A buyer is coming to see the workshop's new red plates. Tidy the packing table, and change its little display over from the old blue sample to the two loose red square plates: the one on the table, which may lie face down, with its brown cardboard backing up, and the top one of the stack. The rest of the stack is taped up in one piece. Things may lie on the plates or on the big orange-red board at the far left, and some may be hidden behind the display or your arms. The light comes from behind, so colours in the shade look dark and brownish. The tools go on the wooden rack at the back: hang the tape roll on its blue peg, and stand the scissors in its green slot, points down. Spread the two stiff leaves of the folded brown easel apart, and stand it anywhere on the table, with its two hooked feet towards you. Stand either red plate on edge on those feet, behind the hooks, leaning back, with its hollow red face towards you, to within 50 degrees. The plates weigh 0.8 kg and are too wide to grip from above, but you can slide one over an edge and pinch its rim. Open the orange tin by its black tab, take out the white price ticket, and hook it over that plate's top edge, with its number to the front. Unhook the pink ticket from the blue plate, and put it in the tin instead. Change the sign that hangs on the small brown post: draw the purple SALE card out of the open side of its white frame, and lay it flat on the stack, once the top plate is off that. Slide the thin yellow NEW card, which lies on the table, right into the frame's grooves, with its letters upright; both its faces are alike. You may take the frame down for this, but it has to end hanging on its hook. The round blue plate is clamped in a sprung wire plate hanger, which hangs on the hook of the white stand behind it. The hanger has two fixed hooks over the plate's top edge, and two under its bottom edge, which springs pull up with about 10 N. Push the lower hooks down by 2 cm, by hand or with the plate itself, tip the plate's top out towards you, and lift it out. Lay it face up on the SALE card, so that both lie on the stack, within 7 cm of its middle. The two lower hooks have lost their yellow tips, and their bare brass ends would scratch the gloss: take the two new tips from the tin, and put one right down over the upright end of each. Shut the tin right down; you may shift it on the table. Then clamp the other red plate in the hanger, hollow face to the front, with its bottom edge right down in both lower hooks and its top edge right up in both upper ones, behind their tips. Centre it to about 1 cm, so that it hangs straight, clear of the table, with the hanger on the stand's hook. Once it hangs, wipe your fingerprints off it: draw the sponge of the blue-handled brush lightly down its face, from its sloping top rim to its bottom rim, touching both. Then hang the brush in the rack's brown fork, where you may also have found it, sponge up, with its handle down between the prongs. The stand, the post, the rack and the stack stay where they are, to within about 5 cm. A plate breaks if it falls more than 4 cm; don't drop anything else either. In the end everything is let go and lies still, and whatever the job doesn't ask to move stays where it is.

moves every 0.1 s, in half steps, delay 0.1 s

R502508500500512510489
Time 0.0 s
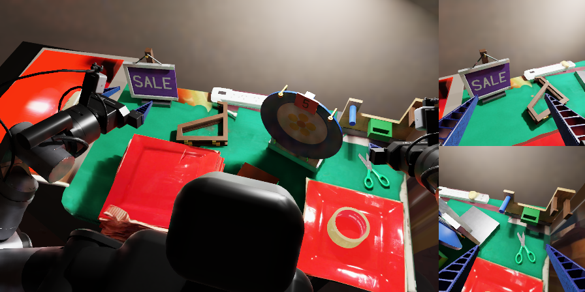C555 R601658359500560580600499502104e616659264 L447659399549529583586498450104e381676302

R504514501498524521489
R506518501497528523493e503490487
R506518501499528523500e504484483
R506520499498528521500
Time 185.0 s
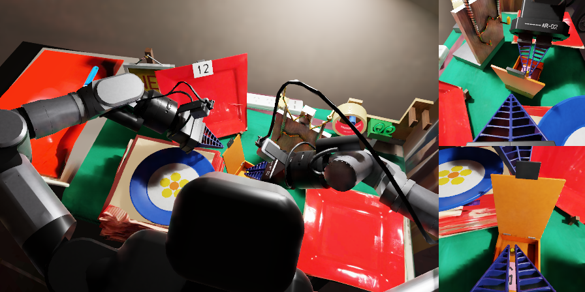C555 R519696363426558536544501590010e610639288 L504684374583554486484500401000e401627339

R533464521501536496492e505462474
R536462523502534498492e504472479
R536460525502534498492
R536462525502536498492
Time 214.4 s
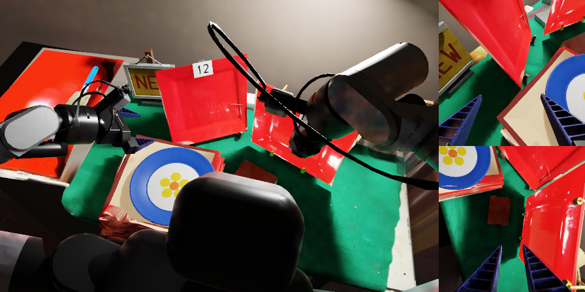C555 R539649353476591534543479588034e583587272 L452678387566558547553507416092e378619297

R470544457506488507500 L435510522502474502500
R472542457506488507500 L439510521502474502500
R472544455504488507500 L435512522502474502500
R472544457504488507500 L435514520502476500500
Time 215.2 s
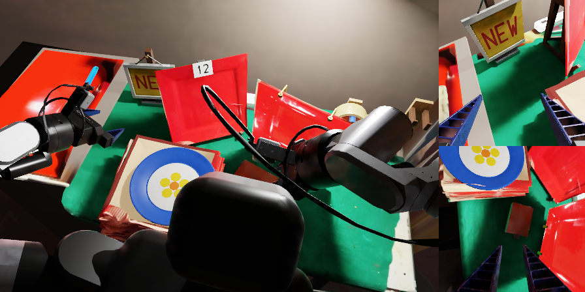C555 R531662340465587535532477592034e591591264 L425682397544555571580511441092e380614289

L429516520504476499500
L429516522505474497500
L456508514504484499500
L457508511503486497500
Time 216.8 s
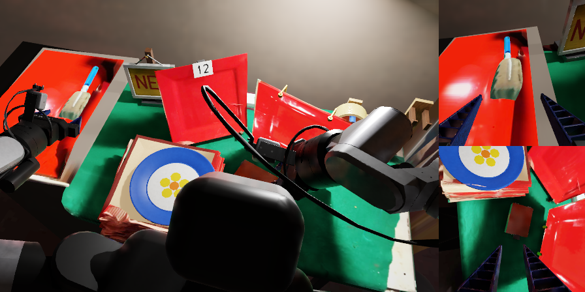C555 R531662340465587535532476592034e591591264 L389687407512545589598510481092e378619289

L491500504
L493502504502496500500
L495502503
hold
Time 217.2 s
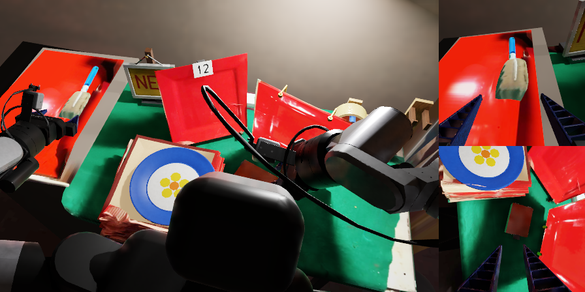C555 R531662340465587535532476592034e591591264 L387687408510544589598510484092e377620289

L504502501
L504500501
L504500501
L502500502
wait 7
L507520523
L512540545499500496500
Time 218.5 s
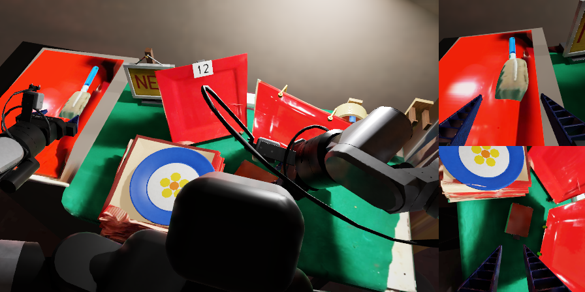C555 R531662340465587535532476592034e591591264 L387688409510543590598510484092e377621290

L510534539
L501520533
L502516536
L503518540
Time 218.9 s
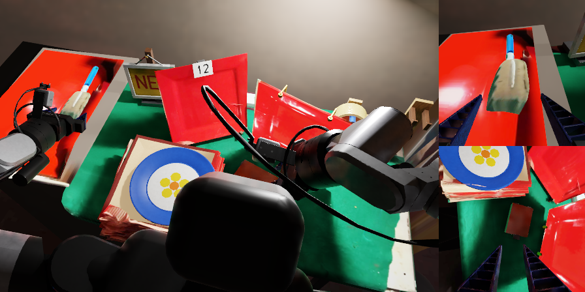C555 R531662340465587535532476592034e591591264 L389694417511544589598508484092e377624299

L502516536
L498512521
L497506507500498500460
L496502501500498500460
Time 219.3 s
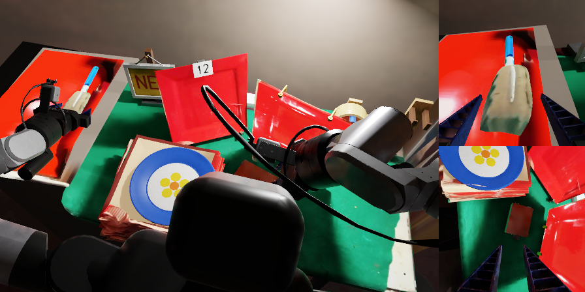C555 R531662340465587535532476592034e591591264 L390697423511543589598508484092e378626306

L500500500500500500460
L500500500500500500460
L500500500500500500460
L500500500500500500460
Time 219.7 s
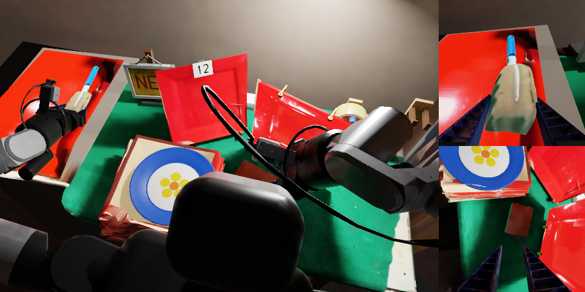C555 R531662340465587535532476592034e591591264 L389697423510543589599508485065e378626306

hold
L500486498
L499472496
L499464494
L499464494
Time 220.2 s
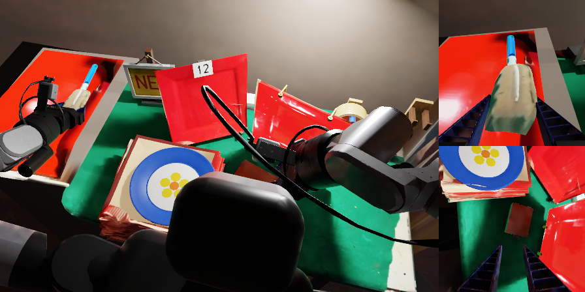C555 R531662340465587535532476592034e591591264 L389693422510544589599508485065e378625304

L499478496
L498492498
hold
hold
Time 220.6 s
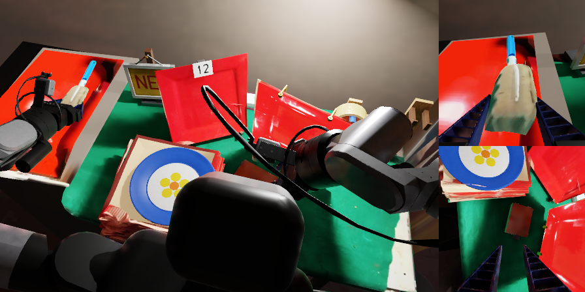C555 R531662340465587535532476592034e591591264 L389690422511544589598508485065e378623302

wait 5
L512490473499510504490
L525482447497520507490
L530478438497524507490
L532478438497524507490
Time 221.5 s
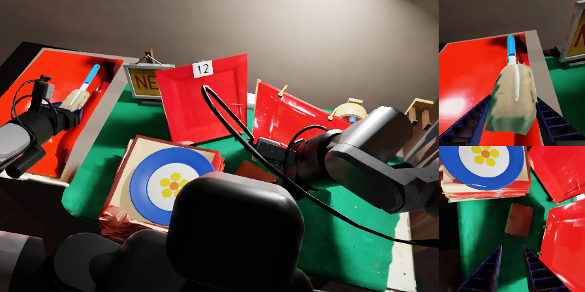C555 R531662340465587535532476592034e591591264 L392688415517545588596511476064e377622295

L530476438497524507490
L532476440497524507490
L532472442497524507490
L534472439497526507490
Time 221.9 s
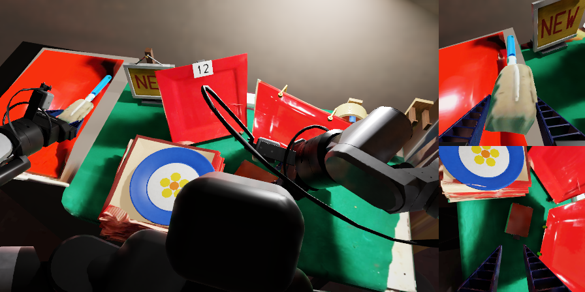C555 R531662340465587535532476592034e591591264 L398683402530549582590515459064e376623283

L530472442499524506490
L533472444499524506490
L537470445499526506490e511488465
L534470450501526506490e512486471
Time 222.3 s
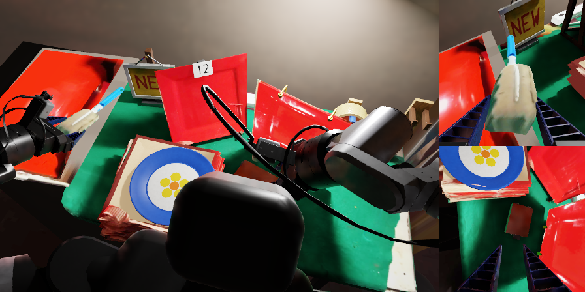C555 R531662340465587535532476592034e591591264 L405678390542551575580518443064e377623273

L534476448499524506490
L540474446499526506490
L539476455499524506490
L544476460501524506490
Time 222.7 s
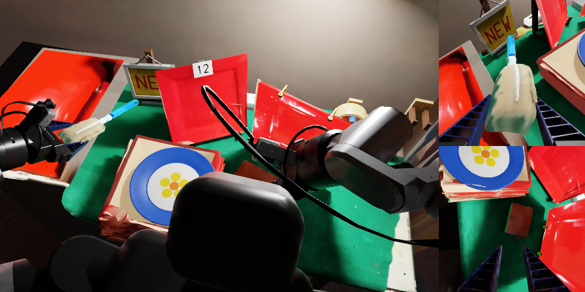C555 R531662340465587535532476592034e591591264 L412672379552554566568521429064e379622267

L552474458501528506490
L549476463501524504490
L553478470501524504490
L561482470501526506490e504480509
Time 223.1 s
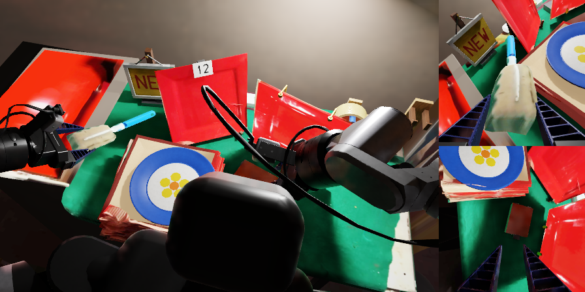C555 R531662340465587535532476592034e591591264 L422668371561556556553523419064e379622266

L562482472501526506490e505478511
L562488474500524508490
L569488479500524508490
L573488480500526508490
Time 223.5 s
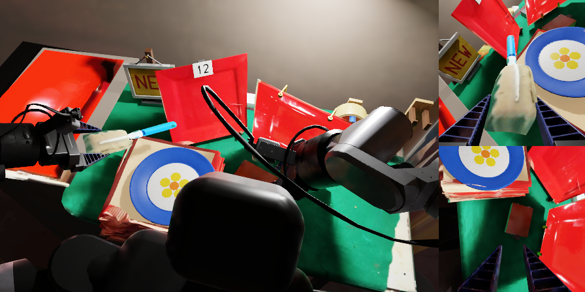C555 R531662340465587535532476592034e591591264 L435664366567558545537526411064e380619268

L544494486501516504490
L543494489501514504490
L559490487499518506490
L574488484500524508490e504474546
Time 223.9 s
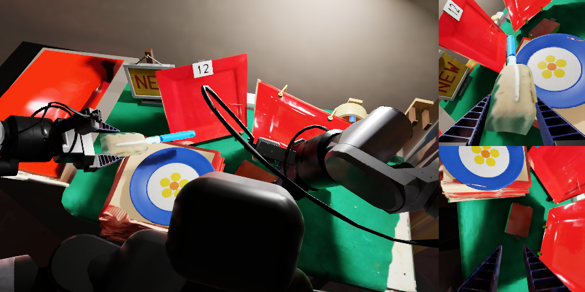C555 R531662340465587535532476592034e591591264 L445662363570561537525527407064e379617273

L547494490499516506490e506478529
L545496490499514506490
L559492489500518508490
L572488484500522508490
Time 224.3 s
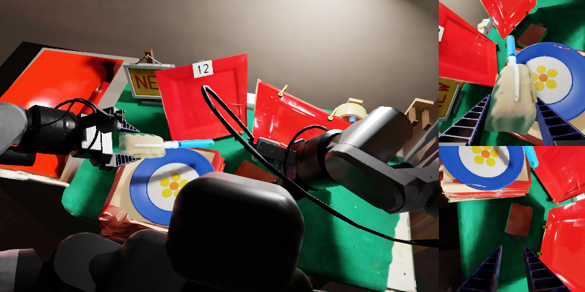C555 R531662340465587535532476592034e591591264 L457660361571565528512528405064e380614281

L545492490499514504490
L545490490499514506490
L559488487500518508490
L572484482500524508490
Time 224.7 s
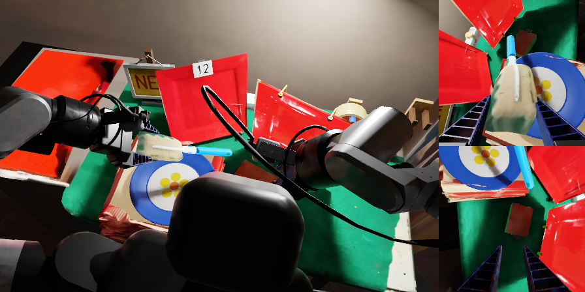C555 R531662340465587535532476592034e591591264 L468659358570569519499527404064e380614292

L545490490501514504490
L545488490501514504490
L558488485500520508490
L568480483502524508490
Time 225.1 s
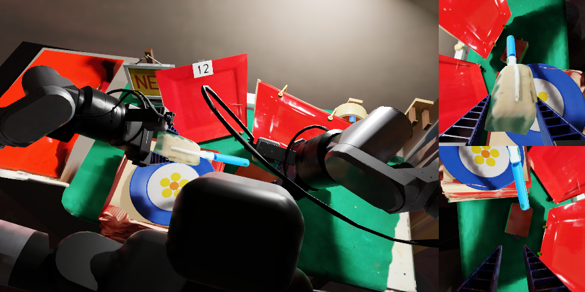C555 R531662340465587535532476592034e591591264 L479657356568573510486527405064e382617307

L547482490503516503490
L537486490502512502490
L535490490501512504490
L535490490501512504490e535520556
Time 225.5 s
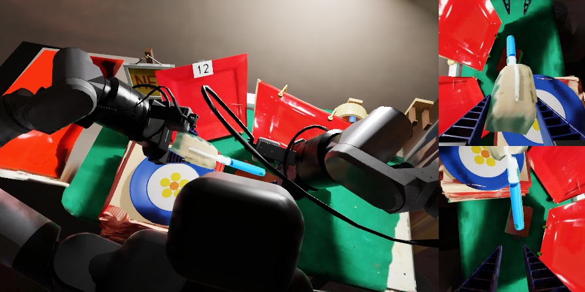C555 R531662340465587535532476592034e591591264 L488654353566575504475527407064e388622322

L529490494500508502490e530516545
L523492493500508500490
L517494494500506500490
L516496497500506502490
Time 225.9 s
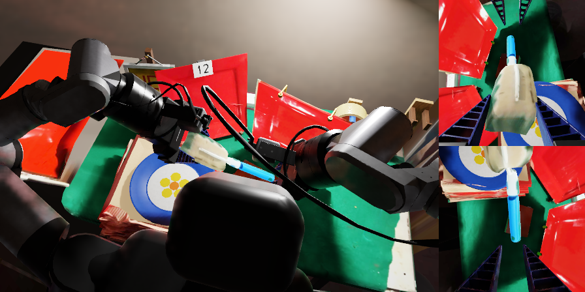C555 R531662340465587535532476592034e591591264 L493653352565576500469527409064e394624331

L514498497
L514496497500504502490e514490507
L513496495500506502490e511488506
L511498495
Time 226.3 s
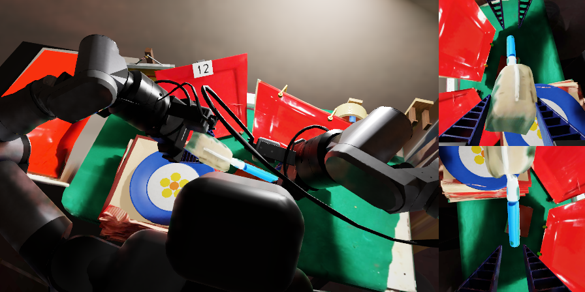C555 R531662340465587535532476592034e591591264 L496652351563577499466527410064e397623333

L507500496
hold
hold
hold
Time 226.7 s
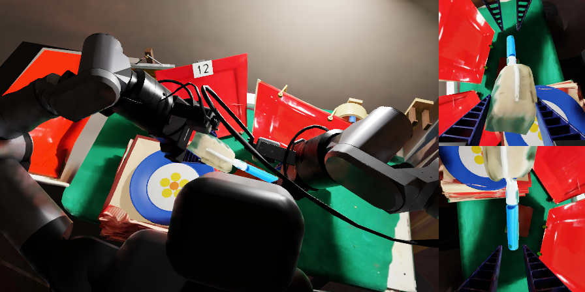C555 R531662340465587535532476592034e591590264 L497652351563577498464527410064e398623334

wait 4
R483506508500502498500
R470512515499502496500
R468512513499502496500
R476508511499502496500
R480506511
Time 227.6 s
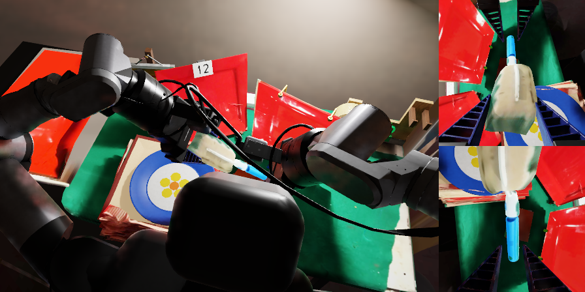C555 R526664342467588535533476591034e586587268 L497652351563577498464527410064e398622334

R483504508 Le496488491
R489506506 Le496488491
R491508506
R493508506500502498500
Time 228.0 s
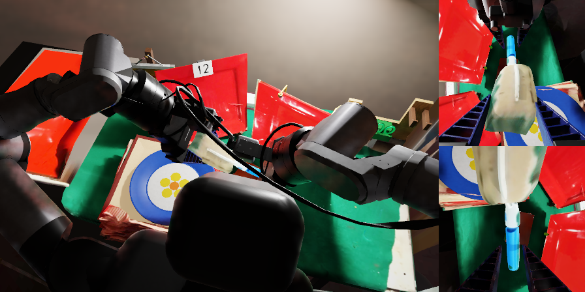C555 R523666344468588535533476591034e582585270 L497652351563577498464526410064e398621333

R493508506
R493508506
R495506505
R497504503500500500466
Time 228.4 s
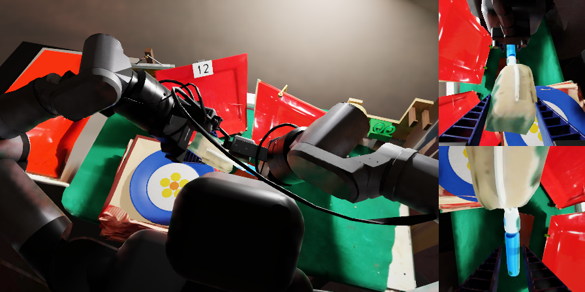C555 R522667345469588535534476591034e580585272 L497652351563577498464526410064e398621333

R498502500500500500466
R500500500500500500480
R500500500500498500485
R500500500500498500486
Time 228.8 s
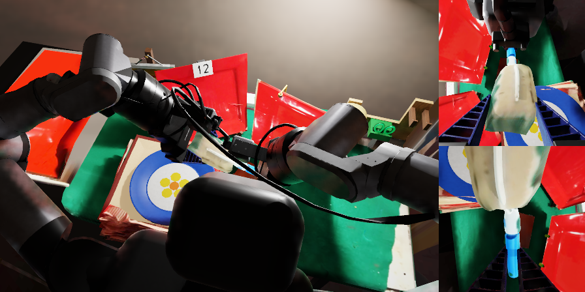C555 R522668345469588535534476591016e580584272 L497652351563577498464527410064e398621333

R500500500500500500486
L500500500500500500529
L500500500500500500529
L500500500500500500524e499492494
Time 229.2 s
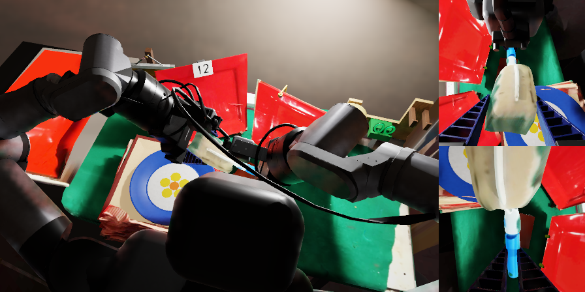C555 R522668345469588535533476591015e580585272 L497652351563577498464526410077e398621333

L500500500500500500505e499492494
hold
hold
hold
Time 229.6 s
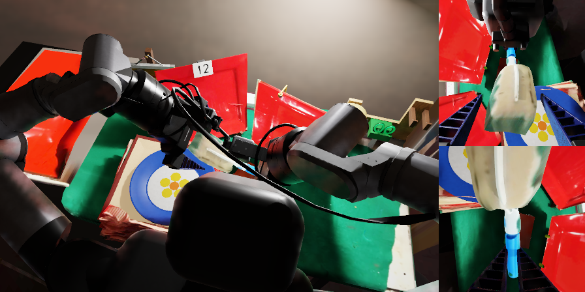C555 R522668345469588535533476591015e580585272 L497652351563577498464526410091e397620332

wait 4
R498496498495508507490 L480476502
R494494499493516514490 L462454502
R494492501491518516490 L458444505
R492490502490520521490 L452474515494490491500
R492488502487524525490 L444500524489482486500
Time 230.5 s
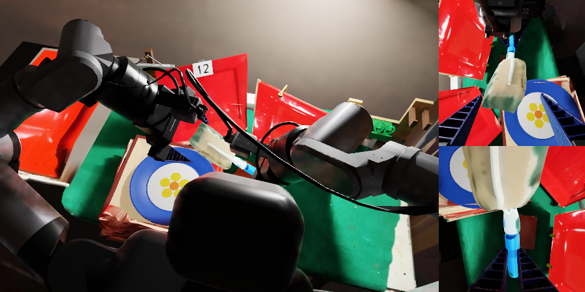C555 R520667344464587534544484588015e582585272 L490644352564576498465526410091e394619328

R492488502488526527490 L441530531484476485500
R490486502488526527490 L450542531484474481500
R492486500487526525490 L449550529484472483500
R492486500487526525490 L449550528484474483500
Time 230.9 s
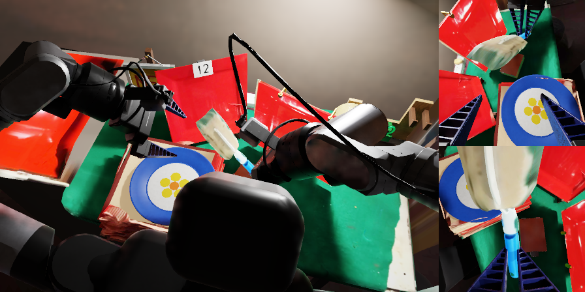C555 R518664344455583533561502579015e586588271 L479648358574567502484521404092e384619313

R490484500488526527490 L451548527484474483500
R491484498488524527490 L451550529484472483500
R491484498488524527490 L453548527484474483500
R491484498488524527490 L453546527484474483500
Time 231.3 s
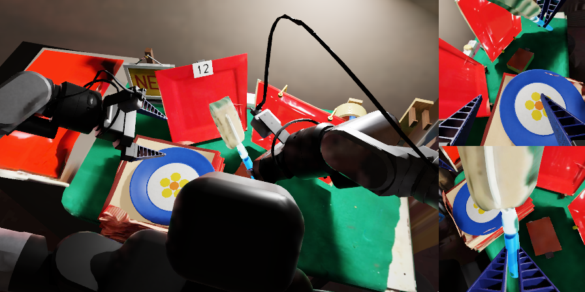C555 R517661344446576535573522565015e590590269 L470657364582557511504512401092e380616299

R491484498488524527490 L453544527484472481500
R491484498488524527490e512508481 L451546527484472481500
R491484498488524527490e512506479 L470532515490484490500
R494484499487524525490 L489512505496496499500
